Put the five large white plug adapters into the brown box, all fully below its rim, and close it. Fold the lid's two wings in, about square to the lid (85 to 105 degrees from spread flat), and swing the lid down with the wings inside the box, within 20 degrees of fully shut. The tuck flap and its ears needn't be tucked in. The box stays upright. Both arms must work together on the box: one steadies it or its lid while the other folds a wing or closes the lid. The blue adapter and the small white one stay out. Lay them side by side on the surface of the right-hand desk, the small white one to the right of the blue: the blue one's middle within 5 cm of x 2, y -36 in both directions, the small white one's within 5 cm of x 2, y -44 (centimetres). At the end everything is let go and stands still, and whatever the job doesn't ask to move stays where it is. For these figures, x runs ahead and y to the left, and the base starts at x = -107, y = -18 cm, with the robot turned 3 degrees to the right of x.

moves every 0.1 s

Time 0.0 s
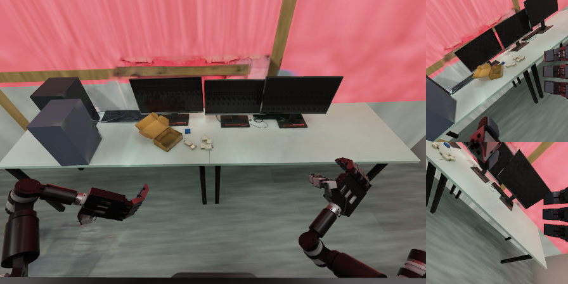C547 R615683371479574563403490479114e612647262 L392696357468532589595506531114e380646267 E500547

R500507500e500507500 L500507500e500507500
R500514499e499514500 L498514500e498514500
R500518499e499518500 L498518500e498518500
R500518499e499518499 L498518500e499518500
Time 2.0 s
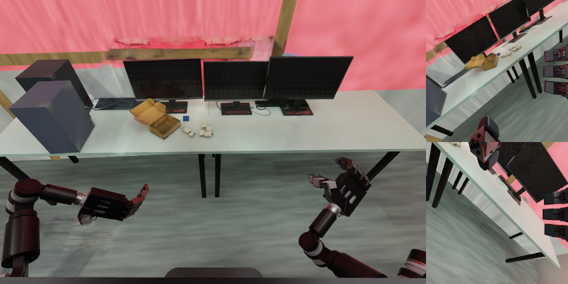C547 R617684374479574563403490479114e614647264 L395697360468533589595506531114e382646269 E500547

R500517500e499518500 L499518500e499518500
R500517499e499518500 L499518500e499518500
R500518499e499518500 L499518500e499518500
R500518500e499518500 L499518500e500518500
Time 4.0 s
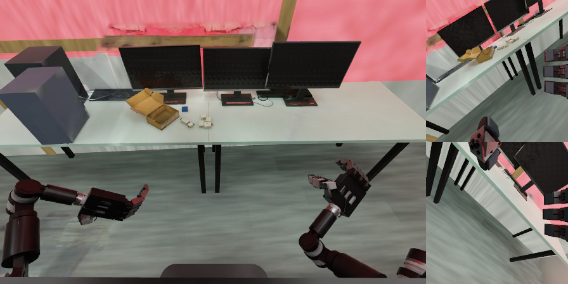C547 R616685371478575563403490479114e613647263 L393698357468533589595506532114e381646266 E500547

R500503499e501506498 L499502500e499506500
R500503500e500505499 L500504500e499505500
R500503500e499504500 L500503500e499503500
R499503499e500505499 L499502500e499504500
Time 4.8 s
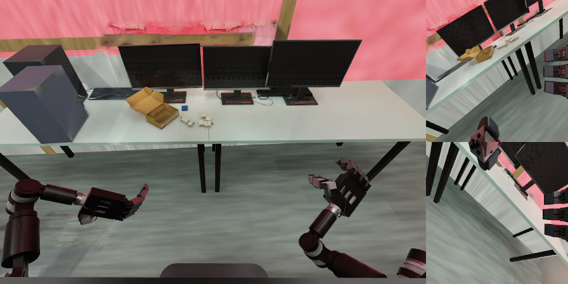C547 R617684373479575563403490479114e614645265 L394696360468532589595506532114e382644269 E500547

R500502500e501505499 L499503500e499505500
Re501505498 L499502500e499505500
Re499503499 Le499503500
Re499501499 Le500501500
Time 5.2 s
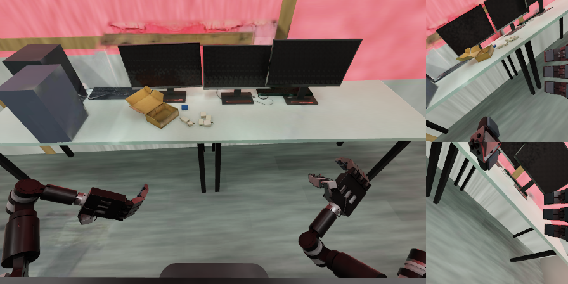C547 R617682371478574564403489479114e613645262 L394695358468533589595506532114e381644267 E500547

Re499501500 Le500501500
Re500501500 Le499501500
hold
hold
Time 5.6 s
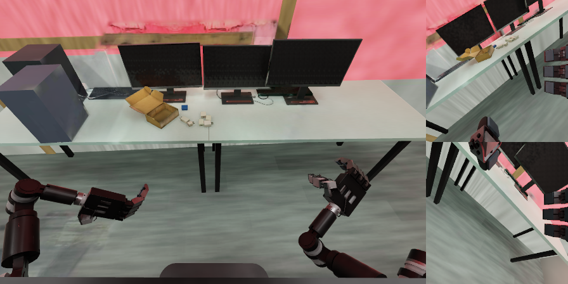C547 R616682371478574563403489479114e614645261 L394695358468533589595506532114e381644266 E500547

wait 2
R493500494499496497500 L507499496502504501500
R487499487498491495500 L513498491504509503500
R473497474496482489500 L526497481509518506500
R463496463495474484500 L537495473513526508500
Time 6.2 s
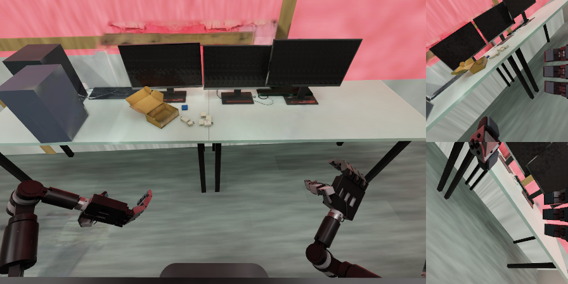C547 R608681363476579556408499461114e624643254 L401693353485521597599510513114e380644261 E500547

R457495457494470482500 L542496467513529510500
R456495456493469480500 L544495466514530511500
R455495455493468480500 L544495466515531510500
R456495456493469481500 L544495466515531510500
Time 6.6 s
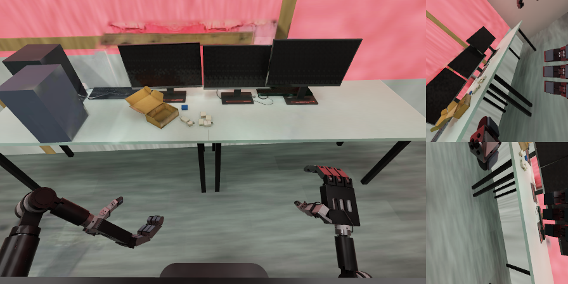C547 R588679345479591536437516424114e647634247 L421690339528500596593526473114e376643251 E500547

R455495456493469481500 L544494467515531511500
R455495456494468481500 L544494467515531511500
R456494456494468481500 L543494468515531510500
R456494456493469481500 L544494468515531510500
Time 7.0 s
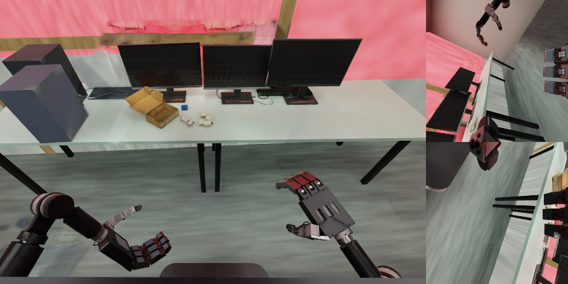C547 R569676326493598520484518403114e664623250 L440688325570488571566549443114e371642250 E500547

R455494457493469481500 L544493469516531511500
R455494457494469481500 L544493469516531511500
R457495459494470481500 L544493470516531510500
R458494460494471482500 L544492470516531510500
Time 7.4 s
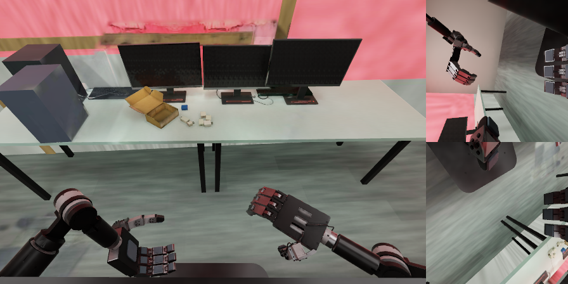C547 R550674308515598512532507406114e667619257 L459685311595489528527571435114e373642256 E500547

R470495471495479488500 L543492472515529510500
R480497481496487493500 L542493473514528509500
R490498492499495497500 L530494481511520506500e519500521
R497500497 L519496489507512504500e511499517
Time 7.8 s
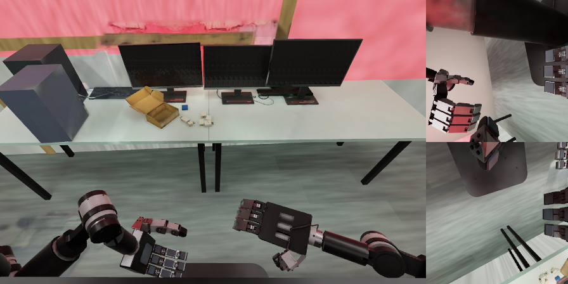C547 R542673301522597512547500412114e662624256 L474681301600498492497583445114e382642264 E500547

L508499496503506502500
L503499500
hold
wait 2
L502499500e500500501
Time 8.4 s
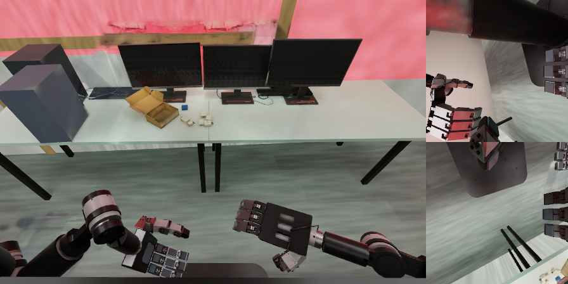C547 R542673301522597511547500412114e662624256 L476681300599499489495584446114e384642266 E500547

L510495498501501498500e502500505
L520489497501502495500e503499511
L530482495501503492500e506498517
L536476492501504490500e508496522
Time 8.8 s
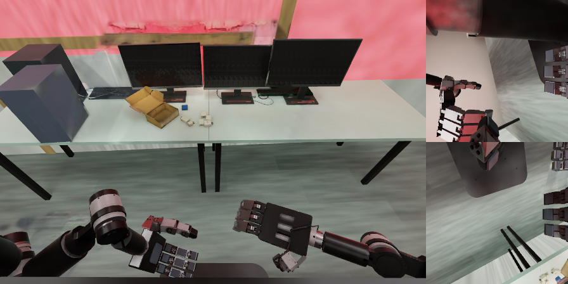C547 R542673301522597511547500412114e662624256 L485676298599491486500585448114e386641272 E500547

L539473487501505489500e510494527
L540471482500506489500e511492531
L539471478500507490500e512489535
L535473475499507490500e512486538
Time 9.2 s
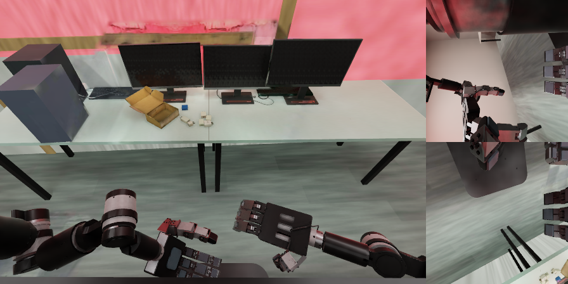C547 R542673301522597511547500412114e662624256 L501664290595476478509584447114e390637285 E500547

L528478472498508492500e511482540
L519485471498508495500e511478541
L510493473498506497500e510474542
L501501477498505500500e509471541
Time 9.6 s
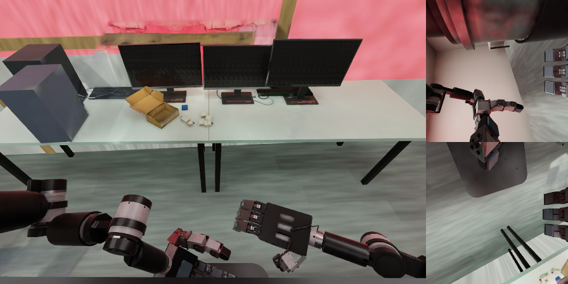C547 R542673301522597511547500412114e662624256 L508659278590469471510581443114e394627302 E500547

L493509483498504503500e509468540
L485517492499502505500e507464539
L477522501500500507500e506462536
L471526511501498509500e504461533
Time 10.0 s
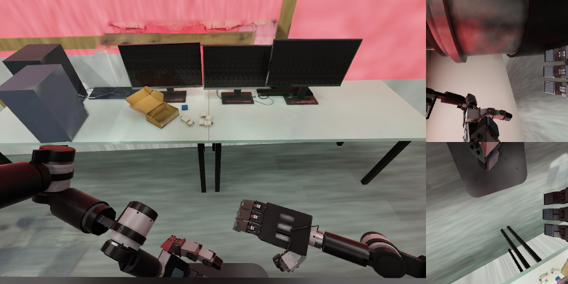C547 R542673301522597511547500412114e662624256 L500667276592476470502581441114e397612317 E500547

L468527521501496510500e503460529
L466526529502494510500e502461525
L464523534503493510500e501463521
L465519535504492509500e501466517
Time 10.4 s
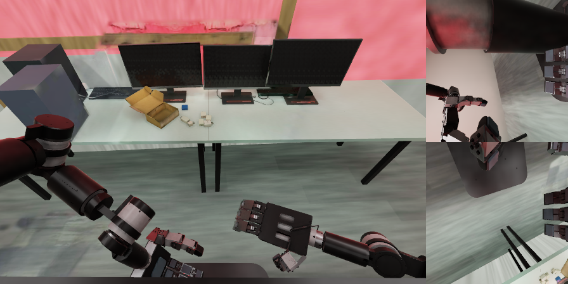C547 R542673301522597511547500412114e662624256 L486677288597491479496582443114e397597327 E500547

L469514535504492507500e501470513
L475510530503494506500e500475510
L481507524503495505500e500482507
L489504514502497502500e500490504
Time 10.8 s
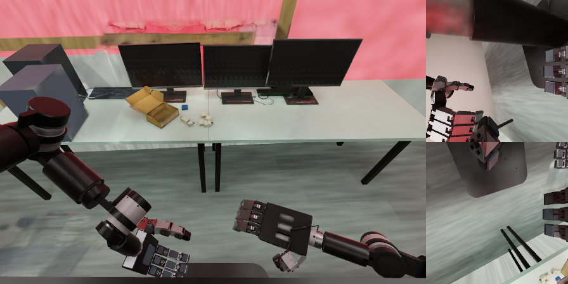C547 R542673301522597511547500412114e662624256 L476681299599499488494584446114e398587331 E500547

L496501505e499496501
hold
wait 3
B504503500
B508505501
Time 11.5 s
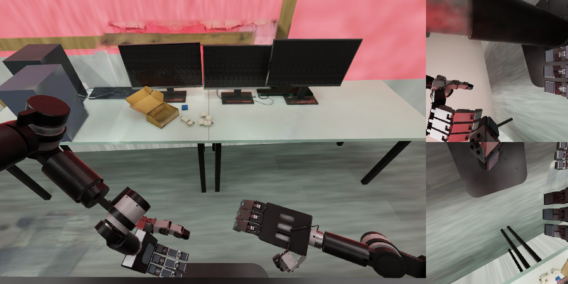C547 R542673301522597511547500412114e662624257 L475681300599499488494584447114e397586332 E500547

B512508501
B515510501
B517511501
B517511501
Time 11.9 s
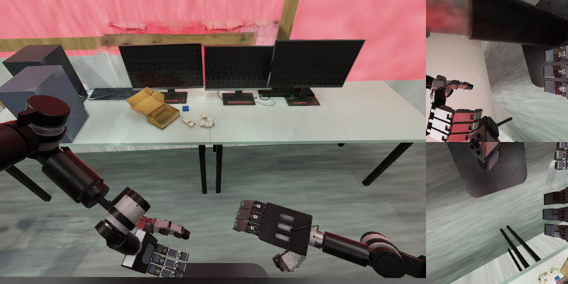C547 R541672303522597511547500412114e661623258 L474680302599499488494584447114e396585334 E500547

B517511501
B517511501
B517510501
B517510501
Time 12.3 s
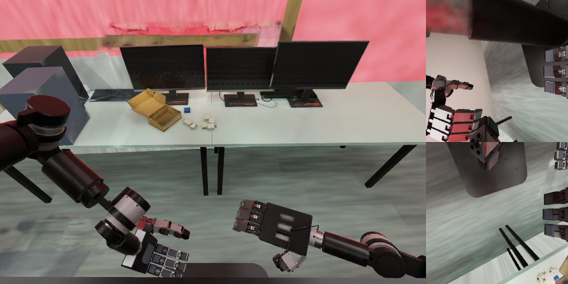C546 R540672306522597511547500412114e660623260 L474680304599499488494584447114e396585336 E500547

B516510501
B516511501
B516511501
B516511501
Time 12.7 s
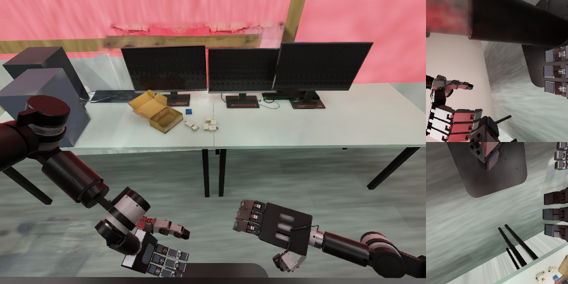C547 R542674303522597511546500411114e662626257 L475683302599499487494584447114e397588334 E500547

B517511501
B517511501
B517511501
B517511501
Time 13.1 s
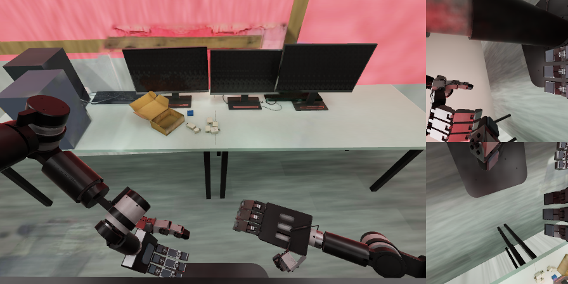C547 R541674304522597511547500412114e661625259 L474682302599499488494584447114e396587333 E500547

B517510501
B516510501
B516510501
B516511501
